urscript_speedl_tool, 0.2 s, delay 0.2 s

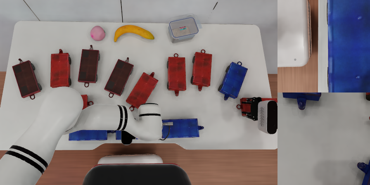R 454 777 146, -18 95 26, -1 -26 96, 35. L 99 820 64, 17 98 0, -1 0 100, 21. Camera 858, 3 97 26, 100 -3 0

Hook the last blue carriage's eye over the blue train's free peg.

speedl(in_tool([0.073, 0.026, -0.019, 0.16, -0.28, 1.71]), a=5) # right
rq_move(117) # right
speedl(in_tool([0.000, 0.000, 0.000, 0.00, 0.00, 0.00]), a=5) # left
rq_move(255) # left
